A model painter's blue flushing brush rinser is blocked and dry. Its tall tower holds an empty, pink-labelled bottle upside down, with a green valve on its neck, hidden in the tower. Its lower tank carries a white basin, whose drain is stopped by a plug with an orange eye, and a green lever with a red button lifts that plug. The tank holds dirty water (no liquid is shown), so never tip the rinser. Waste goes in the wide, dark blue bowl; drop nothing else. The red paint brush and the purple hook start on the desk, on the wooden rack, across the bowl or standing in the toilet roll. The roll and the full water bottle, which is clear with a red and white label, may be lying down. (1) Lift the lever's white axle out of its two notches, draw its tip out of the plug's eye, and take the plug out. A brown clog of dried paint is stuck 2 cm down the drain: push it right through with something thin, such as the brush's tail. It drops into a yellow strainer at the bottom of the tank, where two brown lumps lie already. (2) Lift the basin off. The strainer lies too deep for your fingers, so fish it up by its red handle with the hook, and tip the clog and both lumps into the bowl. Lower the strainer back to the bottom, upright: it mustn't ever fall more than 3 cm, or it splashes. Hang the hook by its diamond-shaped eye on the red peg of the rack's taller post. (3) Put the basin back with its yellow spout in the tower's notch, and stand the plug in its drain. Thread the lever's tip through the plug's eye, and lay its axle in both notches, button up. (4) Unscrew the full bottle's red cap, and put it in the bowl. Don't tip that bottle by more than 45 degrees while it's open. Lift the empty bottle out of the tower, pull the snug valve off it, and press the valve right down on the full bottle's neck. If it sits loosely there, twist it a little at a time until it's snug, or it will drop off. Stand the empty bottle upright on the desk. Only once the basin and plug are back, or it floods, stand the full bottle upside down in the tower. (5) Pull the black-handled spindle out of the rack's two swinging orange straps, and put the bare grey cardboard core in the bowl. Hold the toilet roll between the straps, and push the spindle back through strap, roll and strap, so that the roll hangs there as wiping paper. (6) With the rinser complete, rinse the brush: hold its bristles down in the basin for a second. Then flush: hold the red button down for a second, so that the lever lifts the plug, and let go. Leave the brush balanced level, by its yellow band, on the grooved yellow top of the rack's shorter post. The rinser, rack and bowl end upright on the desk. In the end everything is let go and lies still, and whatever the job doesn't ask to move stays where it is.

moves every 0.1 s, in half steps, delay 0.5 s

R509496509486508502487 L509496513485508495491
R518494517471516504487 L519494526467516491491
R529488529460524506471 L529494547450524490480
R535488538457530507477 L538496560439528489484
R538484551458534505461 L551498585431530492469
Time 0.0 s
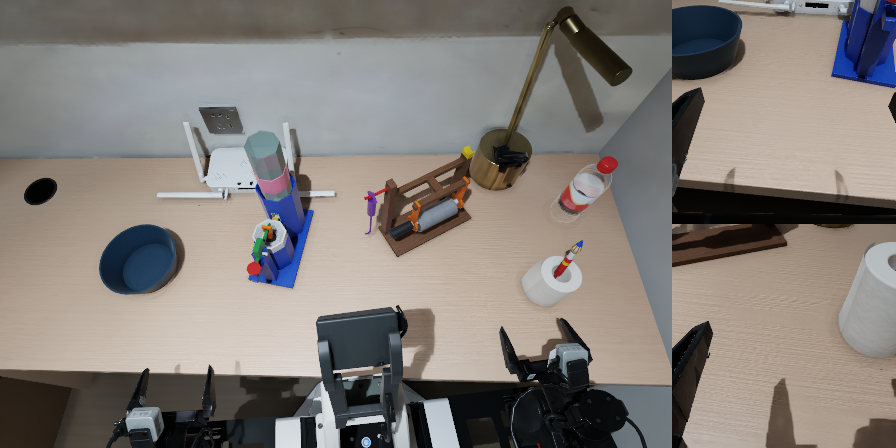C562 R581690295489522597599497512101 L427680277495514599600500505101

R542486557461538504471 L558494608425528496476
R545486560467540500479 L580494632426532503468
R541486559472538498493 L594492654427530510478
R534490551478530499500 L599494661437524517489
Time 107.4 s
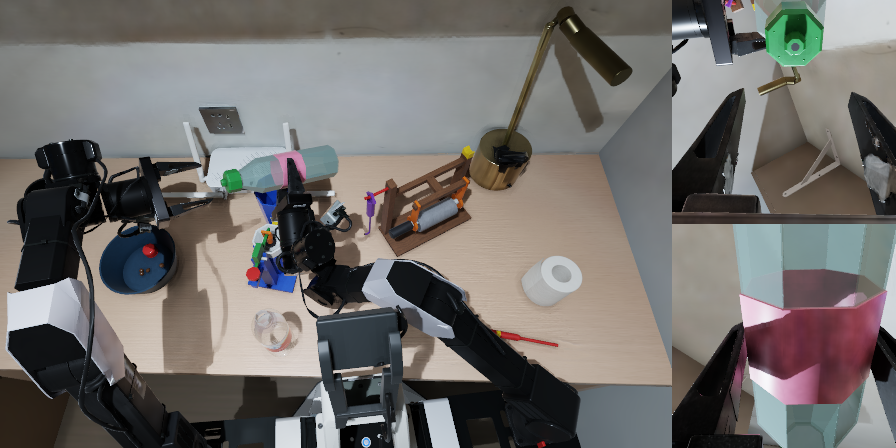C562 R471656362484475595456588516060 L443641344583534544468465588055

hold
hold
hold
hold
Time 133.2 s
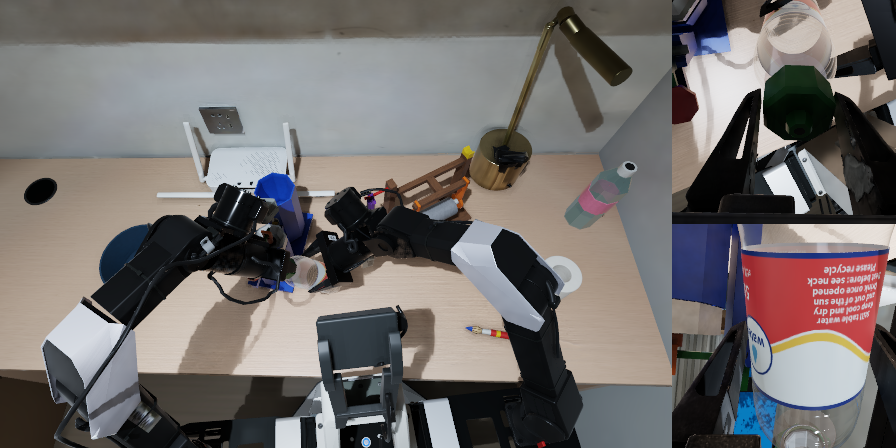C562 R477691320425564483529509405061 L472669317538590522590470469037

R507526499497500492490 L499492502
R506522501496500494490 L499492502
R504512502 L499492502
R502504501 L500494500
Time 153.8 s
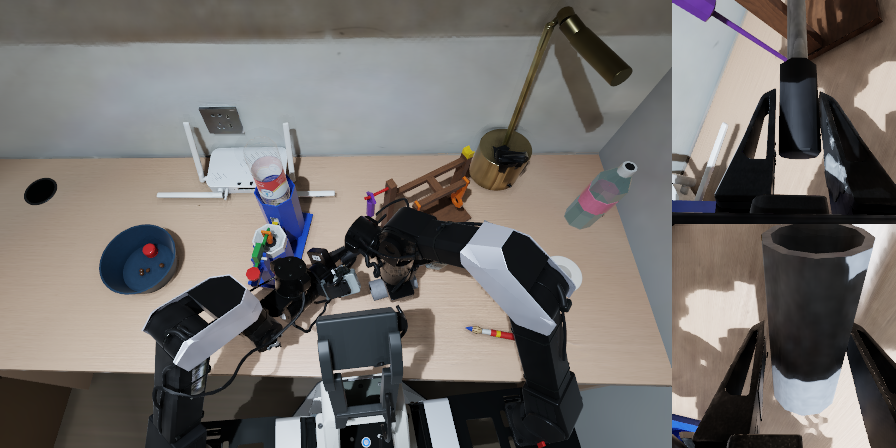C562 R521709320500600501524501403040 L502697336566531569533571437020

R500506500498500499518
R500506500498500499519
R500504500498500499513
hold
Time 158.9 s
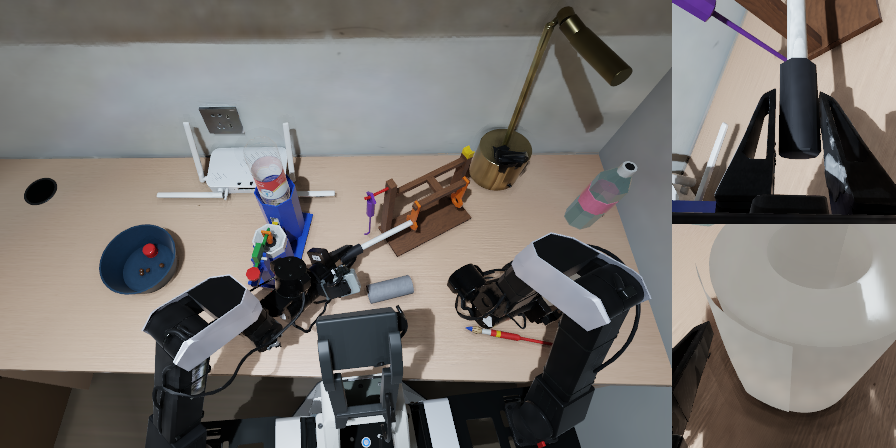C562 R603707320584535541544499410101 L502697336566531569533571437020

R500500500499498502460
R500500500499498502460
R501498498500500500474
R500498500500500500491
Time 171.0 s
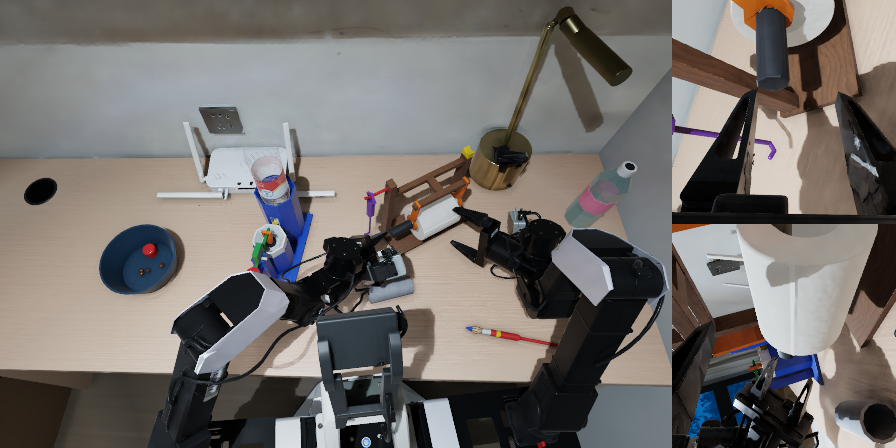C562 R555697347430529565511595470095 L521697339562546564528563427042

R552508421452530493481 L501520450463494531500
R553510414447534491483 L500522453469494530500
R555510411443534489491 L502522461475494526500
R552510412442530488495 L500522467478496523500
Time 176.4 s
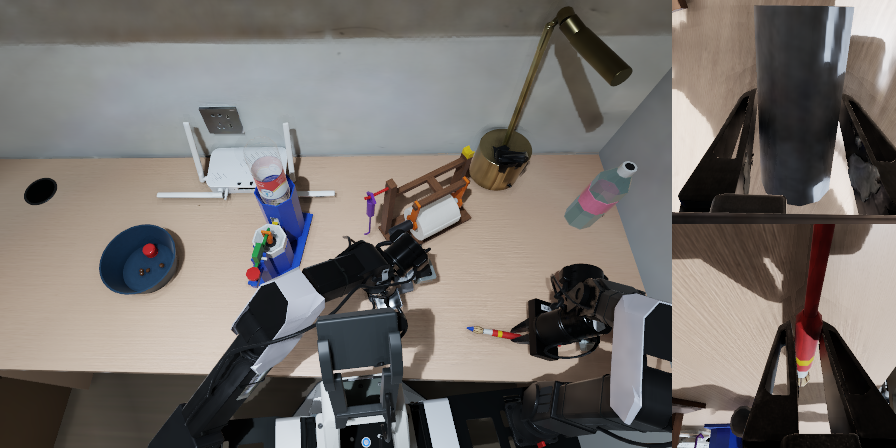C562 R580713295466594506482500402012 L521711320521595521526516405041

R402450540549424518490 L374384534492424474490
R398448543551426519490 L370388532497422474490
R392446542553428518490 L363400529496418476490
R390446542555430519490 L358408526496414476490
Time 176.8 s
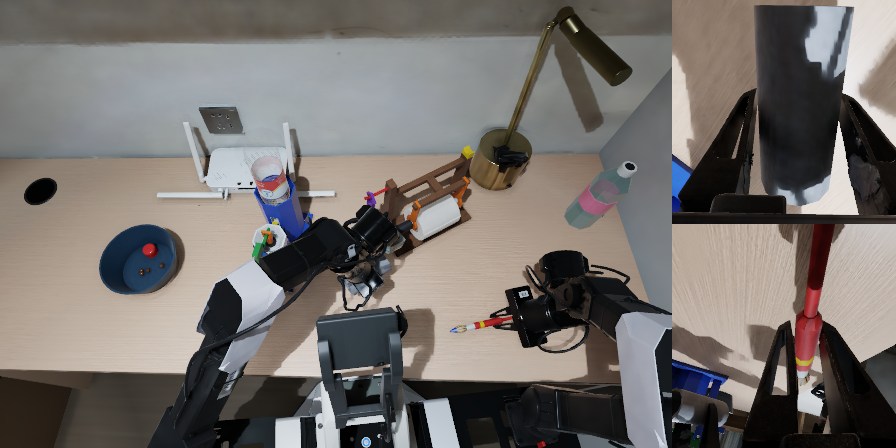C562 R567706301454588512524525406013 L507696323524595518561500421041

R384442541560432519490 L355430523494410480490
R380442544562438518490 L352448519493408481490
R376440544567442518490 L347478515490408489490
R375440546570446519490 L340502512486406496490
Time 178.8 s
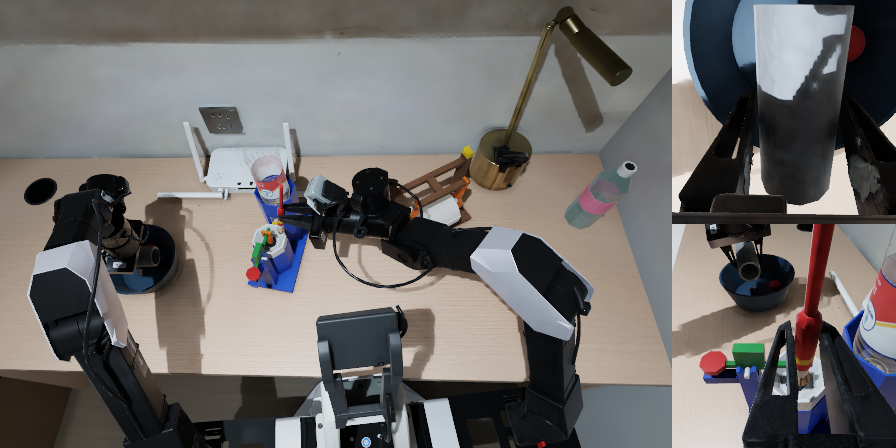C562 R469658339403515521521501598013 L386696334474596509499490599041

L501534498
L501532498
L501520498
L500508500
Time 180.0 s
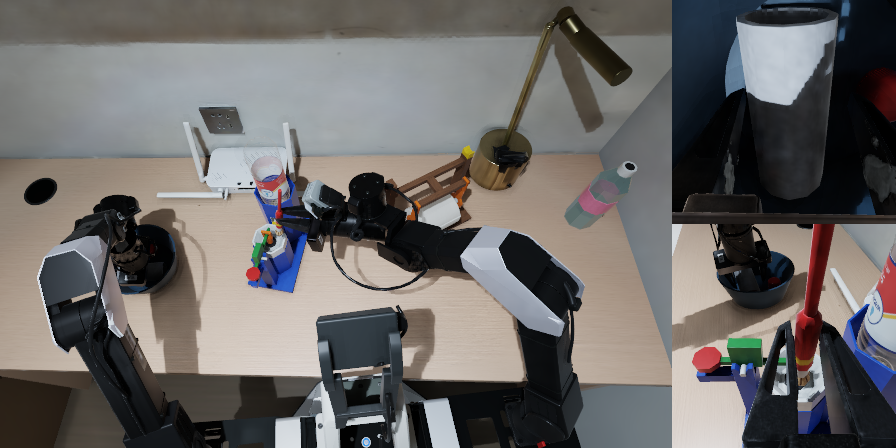C562 R468661339403515521521501598013 L383712334474596507495492599055

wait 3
R499508502501500503490 L500472500
R499514502500498504490 L500448500
R499518502 L498450504
R499520502 L498454504
R497516501 L500460500
R497514501 L499462502
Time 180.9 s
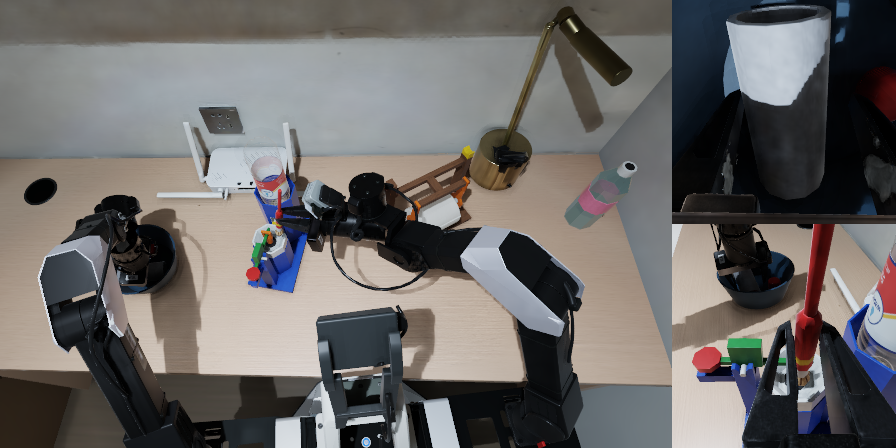C562 R468661339403514521521500598013 L384712334474596506495492600055

R499514502 L499466502
R499510502 L500478500
R499512502 L500482500
R497516501 L499482497
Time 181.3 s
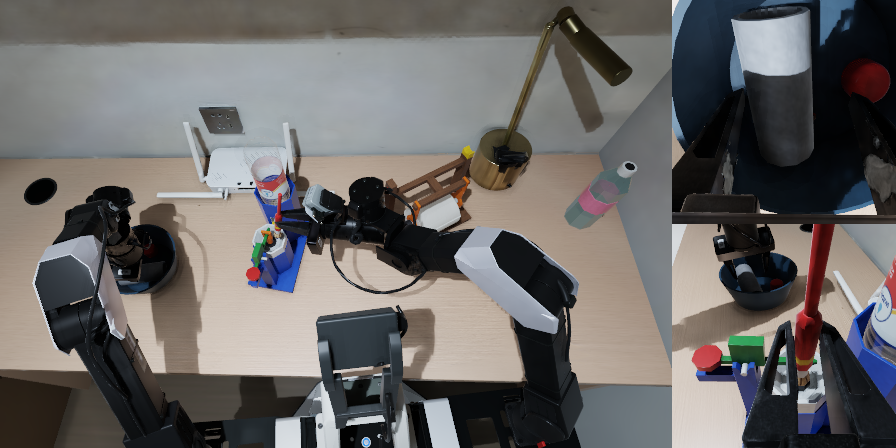C562 R467663338403512520520500598013 L383705334473596506495492600055

R497518503 L498480499
R497518503 L501486498
R497518501 L500492500
R497516501 L501496498
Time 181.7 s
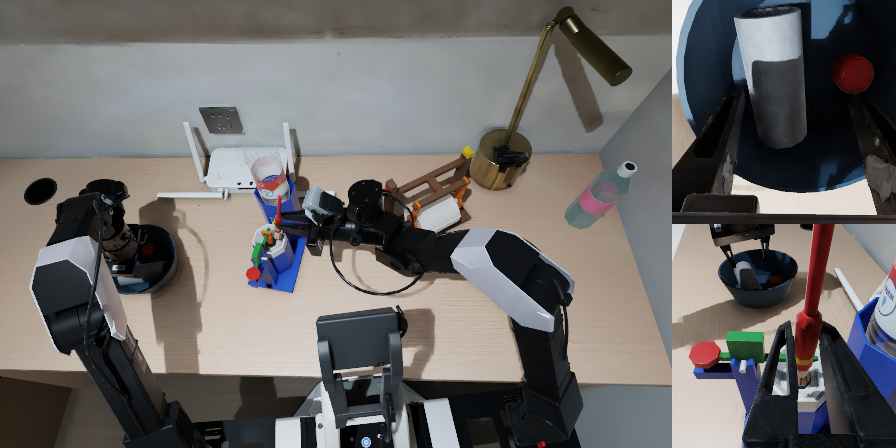C562 R467665338403512520520500598013 L383700334473596506495492600055

R499510502 L500496500
R499504502 L500496500
R502502501 L499496497
hold
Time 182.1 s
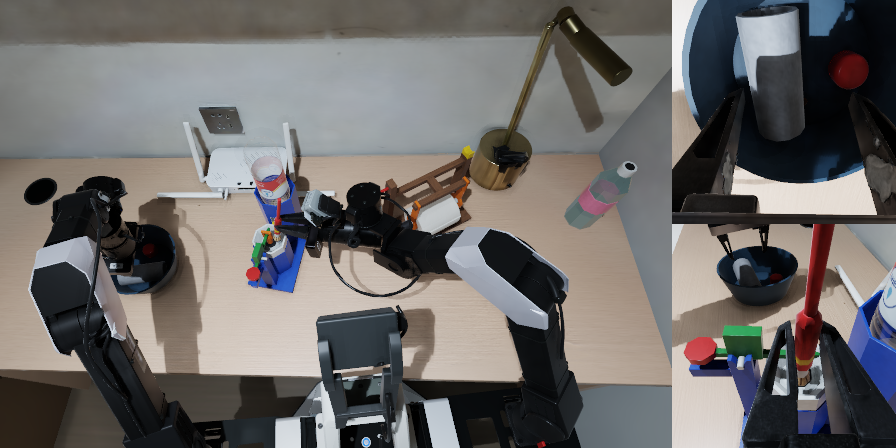C562 R466667339403512520520500598013 L383698334473596507495492600055

hold
hold
hold
hold
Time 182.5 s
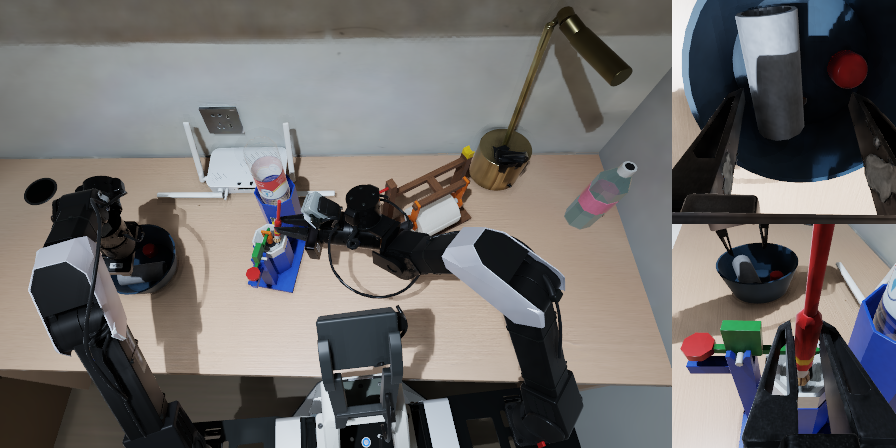C562 R466669339403513520520501598013 L384697334473596507495491600055

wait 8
R504478500 L535490492496524500489
R507456499501500503490 L569478484490548502489
R512432499 L602460479492568503479
R516420499 L618450480494580504485
R543448516522508490490 L626446479498586504477
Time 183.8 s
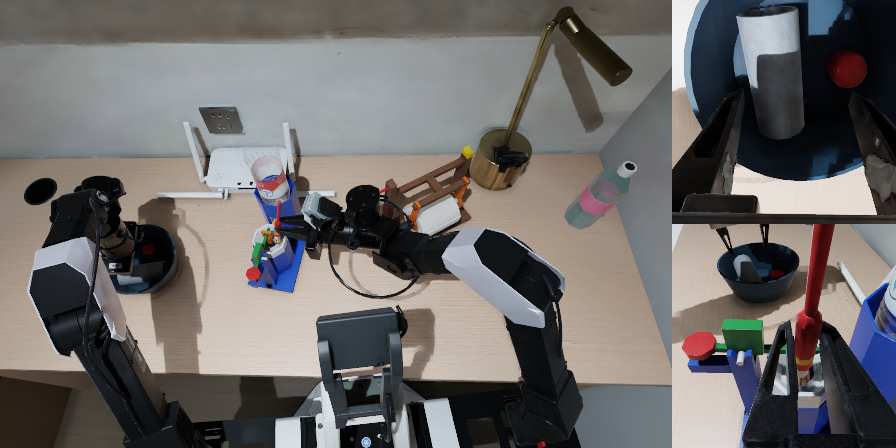C562 R466669338403513519519501598013 L383697334473596507495491599055

R571476533539516478490 L628444480501590503483
R603494550549524465490 L629444478505592503482
R619498553554528459490 L628446476510592502489
R632494557554530455490 L624450476513590501491
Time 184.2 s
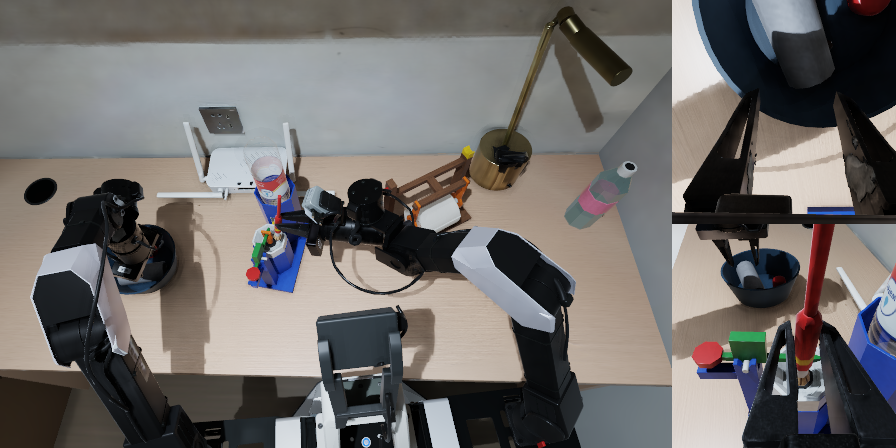C562 R467663338403513519519501598013 L396694330476597508529500596035

R636494559551530451490 L620452479516588499500
R640496559544532448490 L612458482519578498500
R641500557540532443490 L606464485519570498500
R639498556534532441490 L593470490517556497500
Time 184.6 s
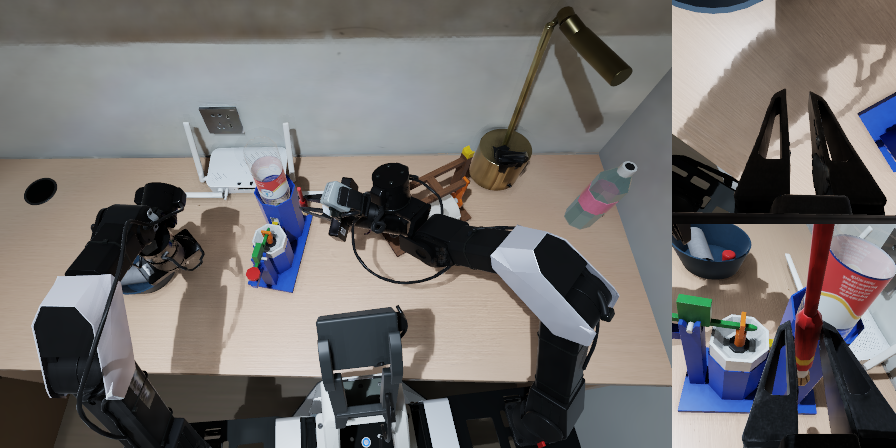C562 R482659345409522535527468591013 L419685325482597519579503561006

R639496556530532441490 L582476494515544496500
R631498550522530444490 L559484497512530499500
R625496545518530447490 L541490497509520500500
R608500539512526450490 L522496499504510500500
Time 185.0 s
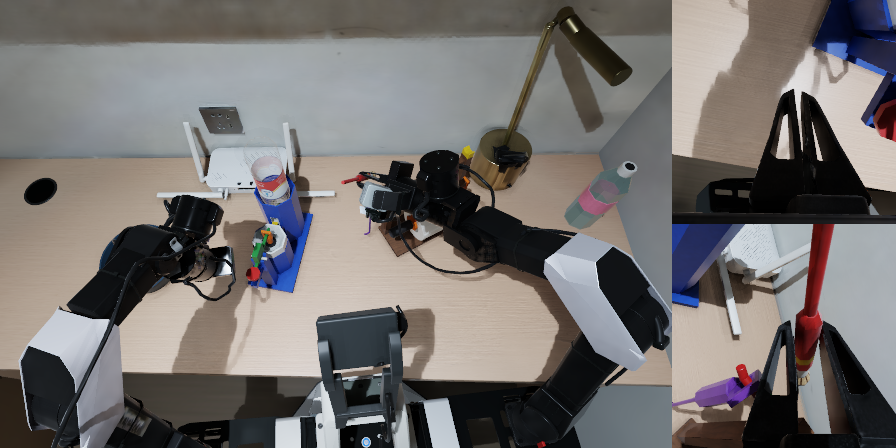C562 R509659358430535562524429566013 L440678321496594533600501509000

R595506533506522454490 L511498501
R571512527502516461490 L505498503
R554520521501512470490 L504498502
R526526510499506484490
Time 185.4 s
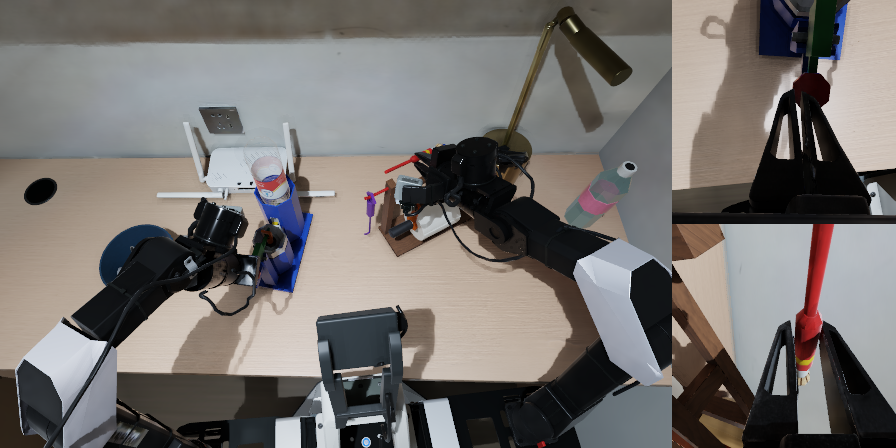C562 R536660369462544581501412548013 L452674320507591540598500482000

R510526502 L504498502
R503518499
R503508499
hold
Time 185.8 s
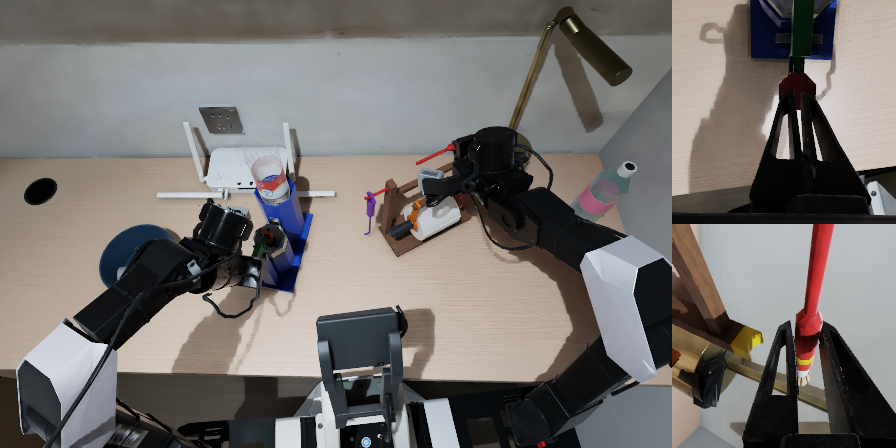C562 R553661375487547587480412544013 L454674320508591541598500480000

hold
hold
R504504502 L500512500
R504510502 L498524499
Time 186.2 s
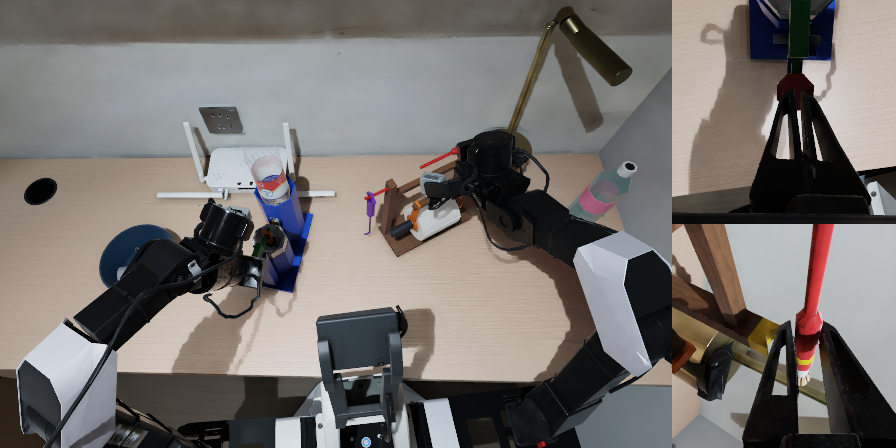C562 R555665376491548587477414545013 L454674320508591541598500479000

R504516502501502498490 L497530497
R502518501 L498530495
R501520498 L496524498
R501518498 L495522497
R500516500 L496518500
R500514500 L496516498
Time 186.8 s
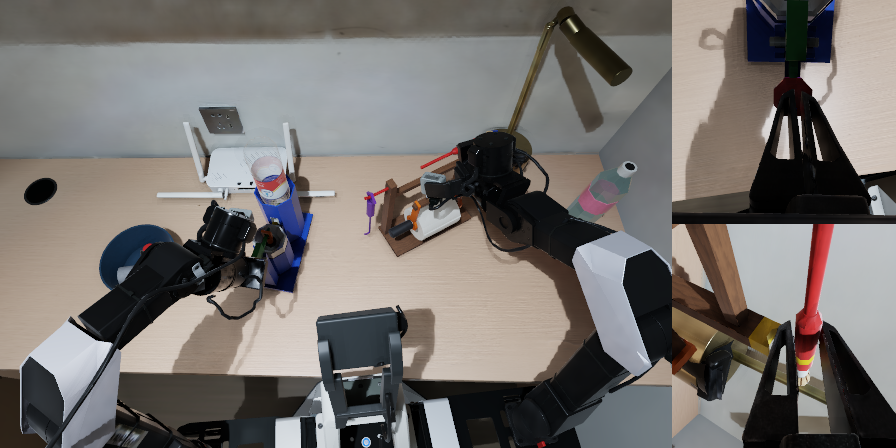C562 R556666376491547588477413544013 L455677320509591541598500479000

R500510500 L496512500
R500506500 L496514500
L496516500
L498516499
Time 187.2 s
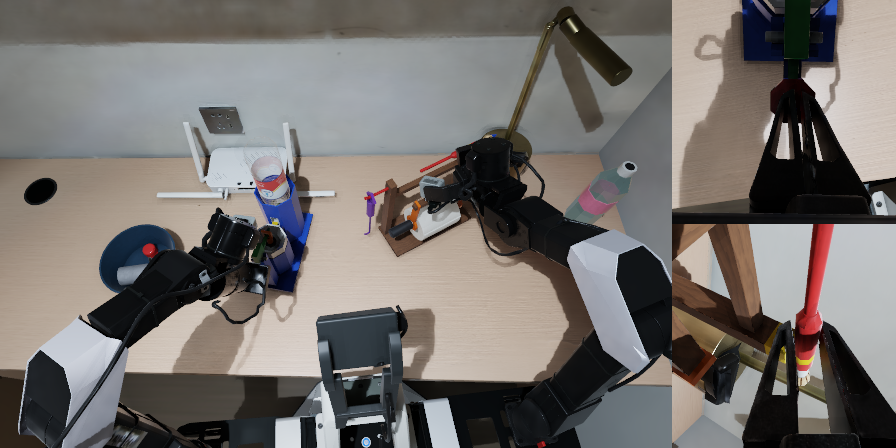C562 R556669376492547588477413544013 L455681320509591541598500479000

R502502501498500499522 L496510498
R502502501498500499522 L496508498
R501502498500500500517 L496508498
L496508498
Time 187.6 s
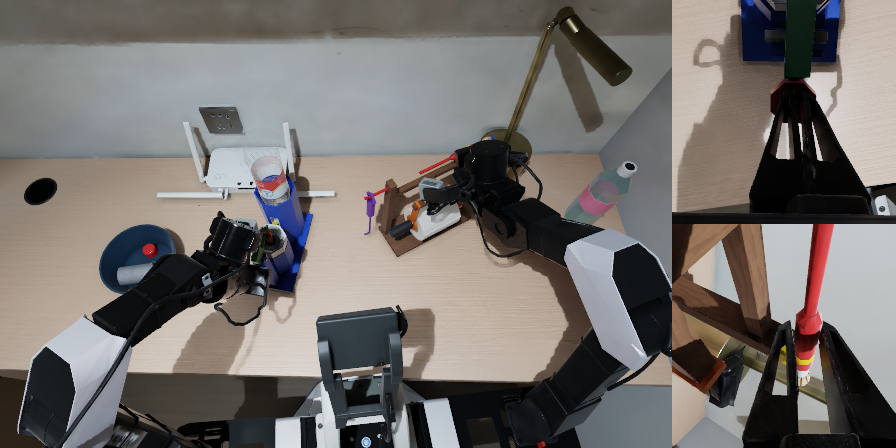C562 R556670376492547588477413544013 L455684320509591542598500479000

L496508498
L497508497
L496508498
L496506498
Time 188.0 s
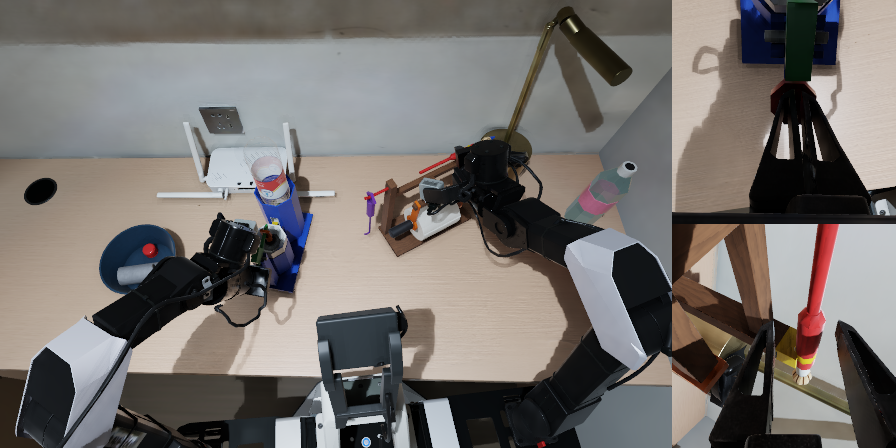C562 R556671376492547588477414545032 L455684320509590543598500479000

L496506498
L498506499
L498506499
L498506499
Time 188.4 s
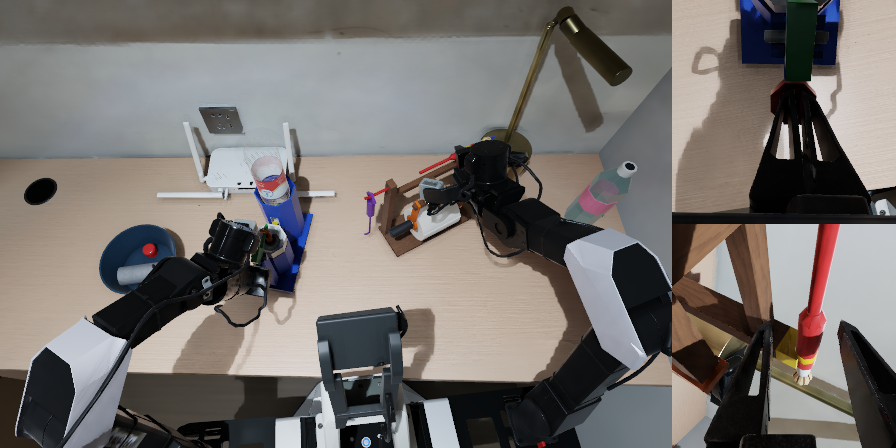C562 R556671376492547588477413545034 L455684320509590543598500479000

L498506499
L498506499
L498506499
L498506499
L498506499
L498506499
L498506499
L498506499
L498506499
L498506499
L498506499
L498506499
L498506499
L498506499
L498506499
L498506499
L498506499
L498506499
L498506499
L498506499
L498506499
L498506499
L498506499
L498506499
L498506499
L498506499
L498506499
L498506499
R499484478 L498496499
R501468454 L498486499
R507458437499502506500 L500480500
R510460432496504514500 L502476501
R531486428486514531500 L502470501
R550506426478522547500 L502462501
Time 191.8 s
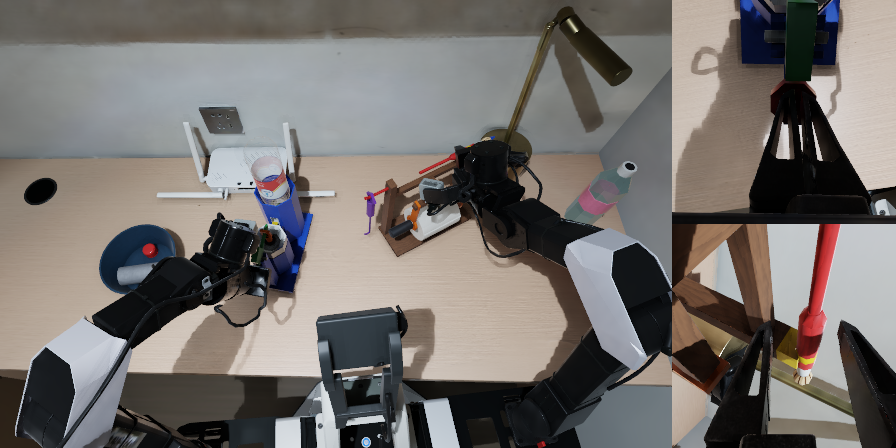C562 R556671376492548588477414545034 L455684320509590543598500479000

R569520417474534556500 L491448491503500495500
R579524411470544561500 L478440481503500493500
R579526406471552562500 L455432459507498490500
R579526406473558558500 L438428445512496488500
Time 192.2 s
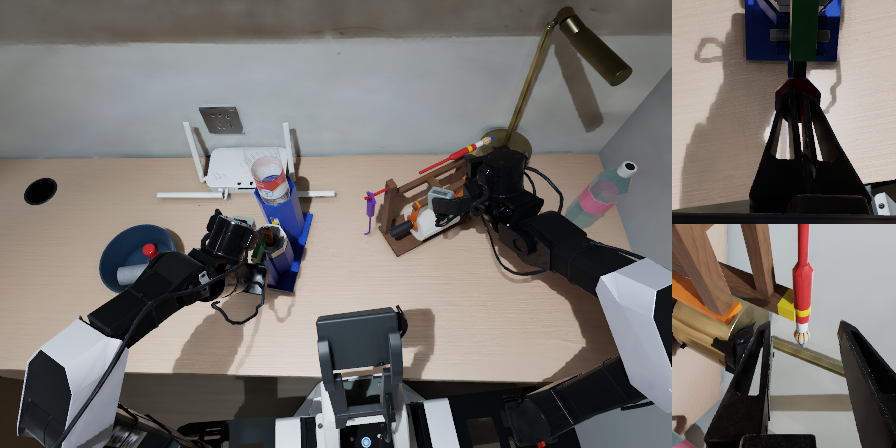C562 R558664364491549586486413548034 L454681320508591541598500479000

R575526409477562553500 L422420431518490491500
R574524413478568552500 L415414427523484493500
R568524415483570547500 L420418430529482496500
R567524418486574544500 L427424435529480498500
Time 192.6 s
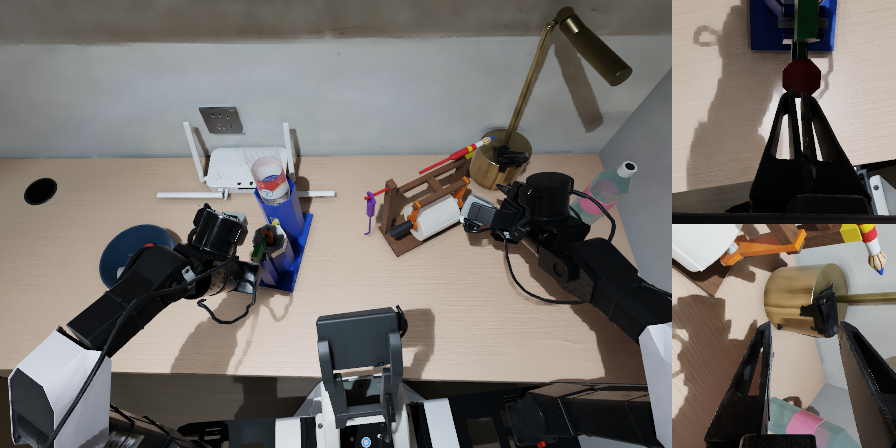C562 R570668348488561579536429560034 L452674317511591540598498478000

R556522427491570538500 L440436444526480501500
R551520433494568532500 L449446452524478505500
R542516442496558527500 L467460467518484504500
R536514451496552522500 L478472476514490504500
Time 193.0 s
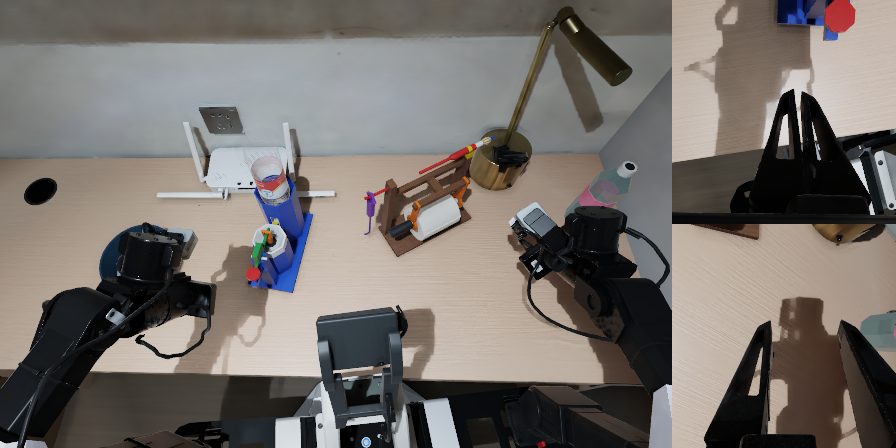C562 R584673330496570572583463541034 L439661305513587548598495482000

R526510463498540514500 L488484488508496502500
R516508474499528511500 L494492493
R509504486499514506500 L497494497
R503504493499506502500 L499496497
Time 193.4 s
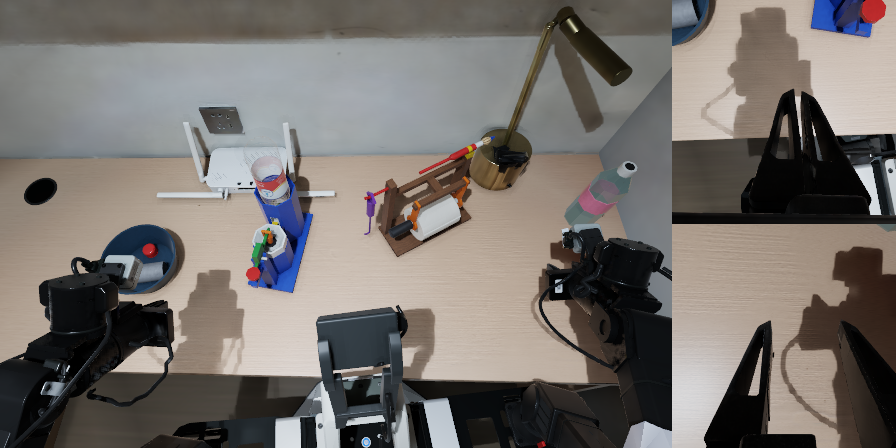C562 R595677317510574566599490497034 L429651296505579561600499493000

L501496498
L502496496
L501496498
hold
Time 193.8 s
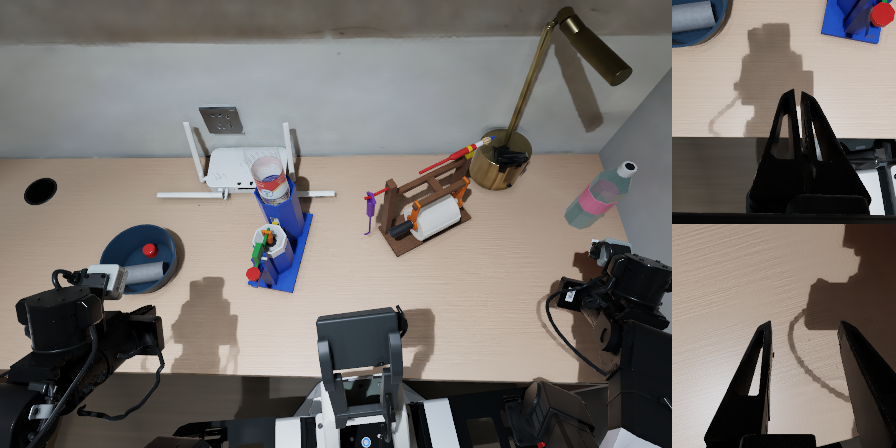C562 R600679310518576562596500472034 L426649294502577564600500496000

hold
hold
L500500500500500500540
L500500500500500500540
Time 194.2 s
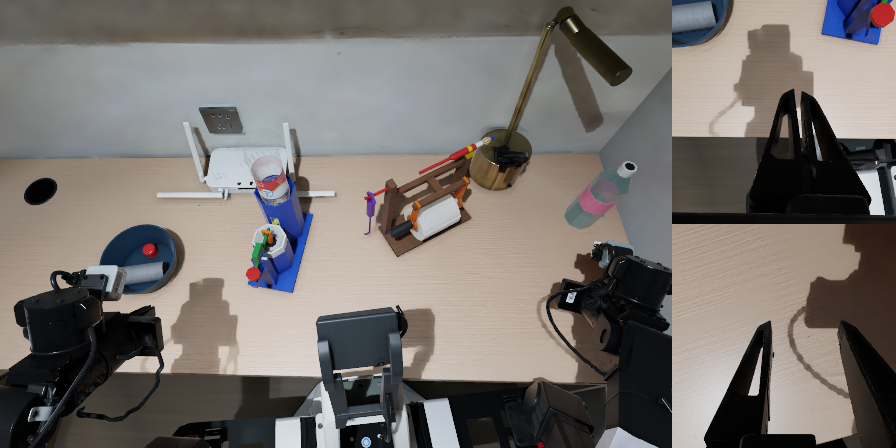C562 R600679310519577561596500471034 L426649294502576564600500496000

L500500500500500500538
L500500500500500500519
L500500500500500500506
hold
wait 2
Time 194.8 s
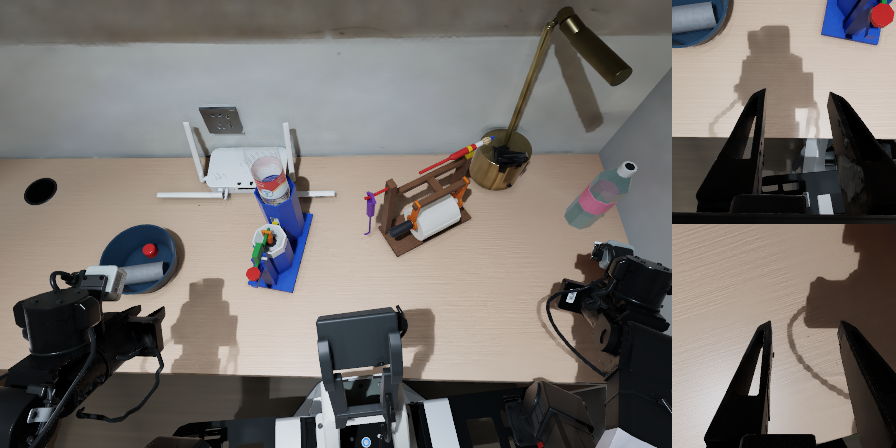C562 R600679310519577561595500470034 L426649294502576565600500496037

hold
hold
hold
hold
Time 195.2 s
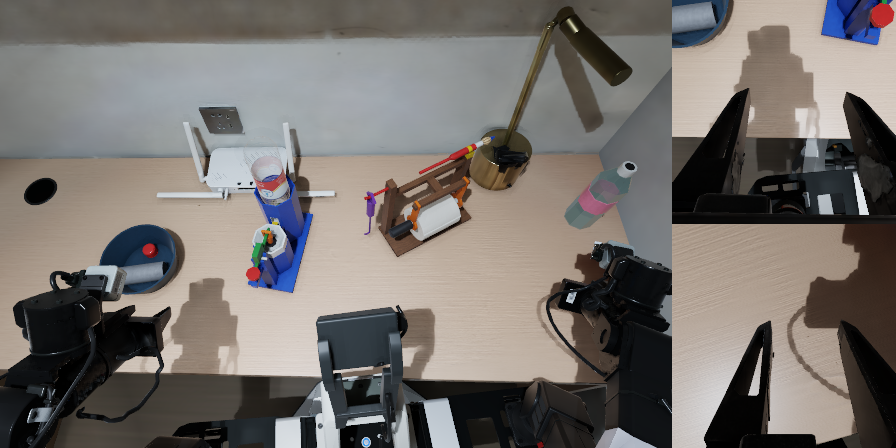C562 R600679310519577561595500470034 L426649294502576565600500496049

hold
hold
hold
hold
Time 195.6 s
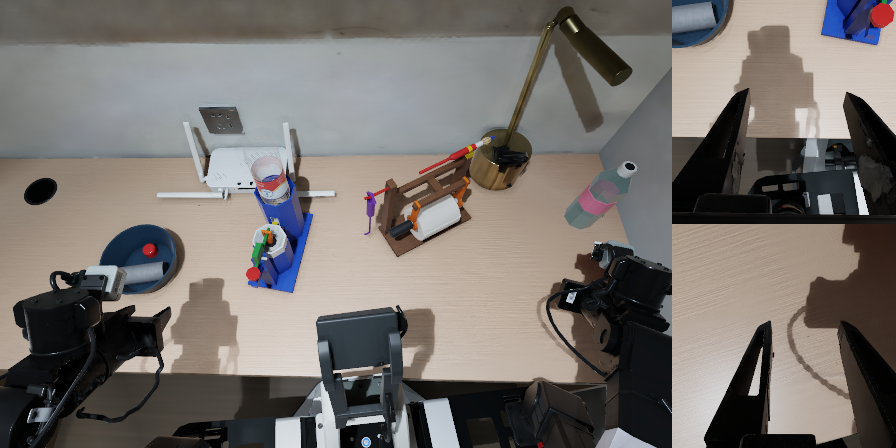C562 R600679310519577561595500470034 L426649294502576565600500496049

hold
hold
hold
hold
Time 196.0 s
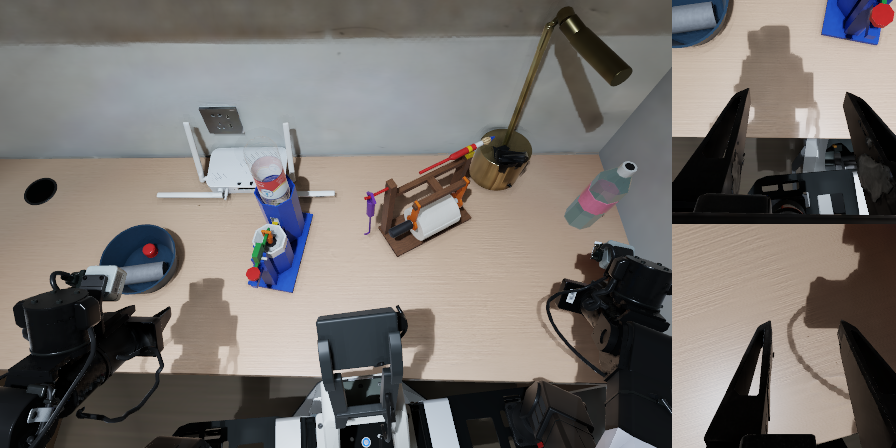C562 R600679310519577561595500470034 L426649294502576565600500496049

hold
hold
hold
hold
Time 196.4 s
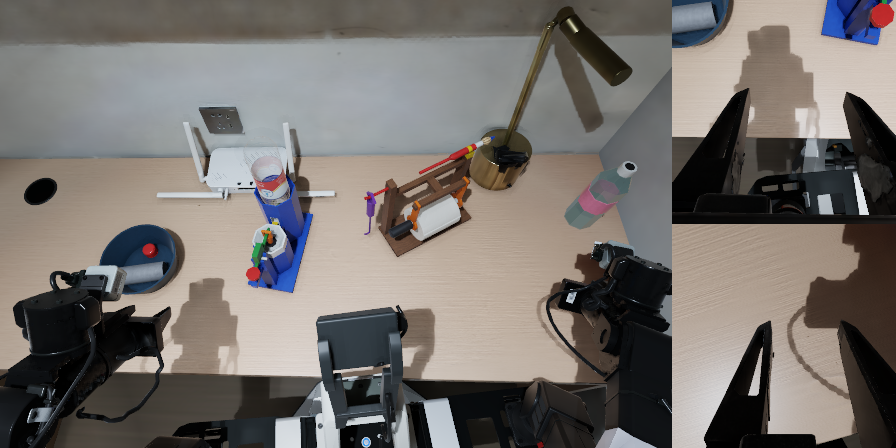C562 R600679310519577561595500470034 L426649294502576565600500496049

done
